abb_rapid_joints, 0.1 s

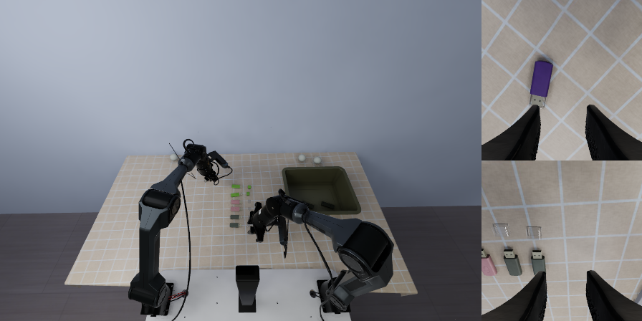R joints 41 96 -55 26 42 115, 214 -29 84, 1 37 -93, -100 2 -1, 34. L joints -13 127 -107 -4 64 35, 468 162 70, 16 -8 -98, -75 -66 -7, 33. Camera -70 9 866, 62 0 -78, -1 -100 -1
T_ROB_R: MoveAbsJ [40.9,95.7,-54.7,25.9,42.0,114.9], vmax, fine, tool0;
T_ROB_R: g_MoveTo 33.6;
T_ROB_L: MoveAbsJ [-12.8,127.3,-106.7,-4.4,64.5,35.4], vmax, fine, tool0;
T_ROB_L: g_MoveTo 33.3;

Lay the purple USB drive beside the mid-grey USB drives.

T_ROB_R: MoveAbsJ [41.1,96.2,-54.6,26.7,41.4,115.1], vmax, fine, tool0;
T_ROB_R: g_MoveTo 34.5;
T_ROB_L: MoveAbsJ [-13.1,131.0,-112.5,-0.7,66.2,42.5], vmax, fine, tool0;
T_ROB_L: g_MoveTo 34.1;
